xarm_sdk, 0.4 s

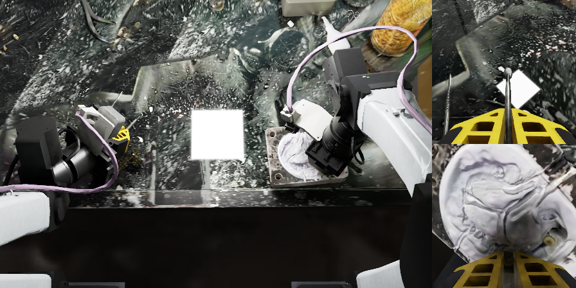R 247 -207 57, -8 7 -99, 76 -64 -10, 8. L 302 160 47, 65 -56 -51, -65 -76 1, 5. Camera 8 -9 861, 32 -1 -95, 0 -100 0
right.set_servo_cartesian([247.2, -207.0, 56.6, -174.1, -0.3, 49.9])
right.set_gripper_position(70)
left.set_servo_cartesian([302.2, 160.1, 47.2, 178.9, -59.0, -39.3])
left.set_gripper_position(42)

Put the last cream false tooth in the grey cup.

right.set_servo_cartesian([260.5, -220.6, 99.1, -174.7, -0.1, 49.2])
right.set_gripper_position(38)
left.set_servo_cartesian([301.8, 160.1, 25.4, 178.8, -58.8, -39.3])
left.set_gripper_position(0)
